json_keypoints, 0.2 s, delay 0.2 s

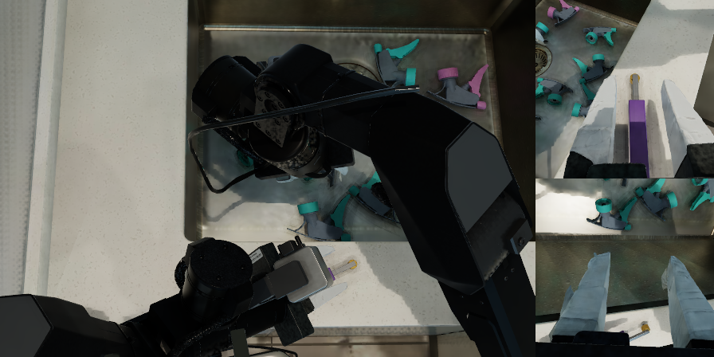R 355 -172 237, 6 -30 -95, -9 -95 30, 45. L 228 -149 269, 22 -87 -45, -97 -24 0, 36. Camera 149 -25 1063, 24 -10 -97, -19 -98 5
{"right": {"points": [348.7, -135.3, 351.3, 358.4, -140.5, 227.5, 352.3, -202.6, 246.8]}, "left": {"points": [201.9, -45.4, 322.8, 200.8, -156.3, 269.0, 255.1, -142.6, 269.0]}}

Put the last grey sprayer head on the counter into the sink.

{"right": {"points": [348.1, -135.0, 360.0, 358.4, -140.5, 236.1, 352.1, -202.8, 255.7]}, "left": {"points": [202.0, -45.4, 322.7, 200.9, -156.2, 268.9, 255.2, -142.6, 268.9]}}
